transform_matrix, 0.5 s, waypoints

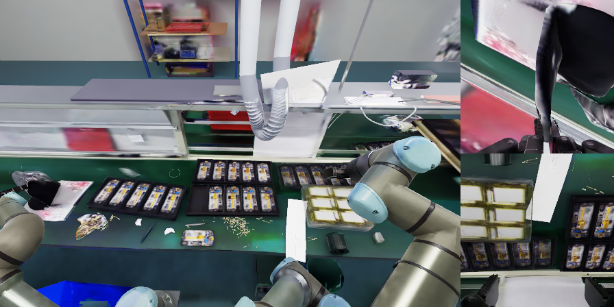R 376 -358 419, 47 3 -88, -2 100 3, 87. L 461 1091 153, 85 -6 -53, -18 90 -40, 9. Camera -62 -2 990, 69 4 -72, 4 -100 -1
right matrix: -0.882 -0.017 0.470 0.376 -0.001 0.999 0.034 -0.358 -0.470 0.030 -0.882 0.419; gripper: 0.087
left matrix: -0.502 -0.183 0.845 0.461 -0.435 0.898 -0.064 1.091 -0.747 -0.400 -0.531 0.153; gripper: 0.009

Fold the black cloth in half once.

right gripper: 0.088
left matrix: -0.476 -0.214 0.853 0.447 -0.524 0.848 -0.080 1.145 -0.706 -0.485 -0.515 0.112; gripper: 0.000
